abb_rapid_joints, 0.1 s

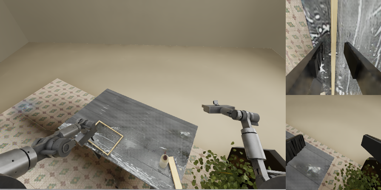R joints 108 -69 -70 -77 12 52 -10, 718 -513 323, 75 -1 -66, 0 -100 1, 96. L joints 45 86 -100 -5 15 52 -73, 570 436 24, 0 0 -100, 84 -55 0, 32. Torso joints 374. Base. Camera 61 0 1132, 69 0 -72, 0 -100 0
T_ROB_R: MoveAbsJ [108.1,-68.8,-69.9,-76.6,12.3,52.3,-9.8], vmax, fine, tool0;
T_ROB_R: g_MoveTo 95.7;
T_ROB_L: MoveAbsJ [44.8,85.8,-99.9,-4.7,14.6,51.9,-73.4], vmax, fine, tool0;
T_ROB_L: g_MoveTo 32.1;
Set_torso [374.0];
Set_base [0.0,0.0,0.0];

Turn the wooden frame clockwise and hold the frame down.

T_ROB_L: MoveAbsJ [44.4,85.7,-99.9,-3.6,14.8,51.2,-73.5], vmax, fine, tool0;
T_ROB_L: g_MoveTo 32.5;
